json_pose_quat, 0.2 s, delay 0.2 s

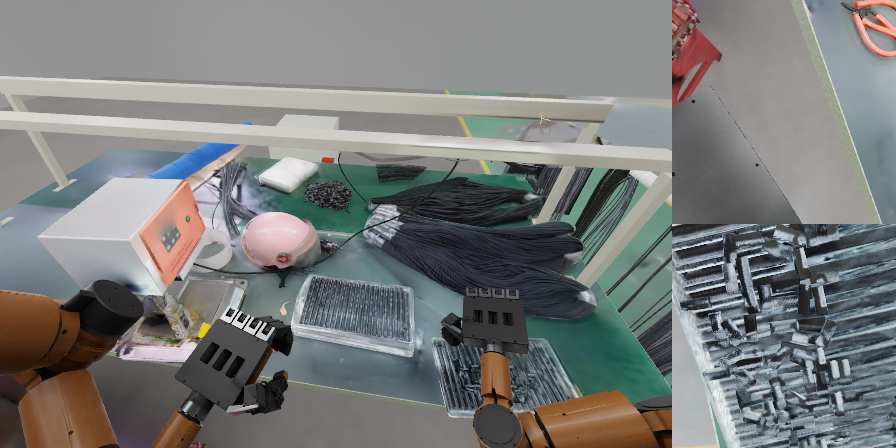R 528 -370 71, 8 -12 -99, -56 82 -14, 23, tips -95 -80 143, -91 -106 143, -63 -118 139, -38 -90 42, -19 -109 35. L 397 115 159, 17 -37 -92, 98 17 11, 41, tips -94 77 146, -98 118 149, -73 135 148, -37 90 43, -18 109 35. Base. Head 0 39. Camera 95 -1 787, 78 0 -63, 0 -100 0
{"right": {"position": [0.528, -0.370, 0.071], "rotation": [0.022, -0.293, 0.953, -0.068], "gripper": 0.023, "thumb": [-0.095, -0.080, 0.143], "index": [-0.091, -0.106, 0.143], "middle": [-0.063, -0.118, 0.139], "ring": [-0.038, -0.090, 0.042], "little": [-0.019, -0.109, 0.035]}, "left": {"position": [0.397, 0.115, 0.159], "rotation": [0.187, 0.640, 0.740, -0.086], "gripper": 0.041, "thumb": [-0.094, 0.077, 0.146], "index": [-0.098, 0.118, 0.149], "middle": [-0.073, 0.135, 0.148], "ring": [-0.037, 0.090, 0.043], "little": [-0.018, 0.109, 0.035]}, "base": [0.000, 0.000, 0.000], "head": [0.000, 0.685]}

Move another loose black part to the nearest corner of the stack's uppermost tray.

{"right": {"position": [0.529, -0.346, 0.073], "rotation": [0.024, -0.324, 0.944, -0.063], "gripper": 0.022, "index": [-0.091, -0.107, 0.143], "ring": [-0.038, -0.091, 0.042]}, "left": {"position": [0.397, 0.116, 0.159], "rotation": [0.186, 0.640, 0.741, -0.086], "gripper": 0.040, "thumb": [-0.095, 0.077, 0.146], "ring": [-0.037, 0.091, 0.043]}}
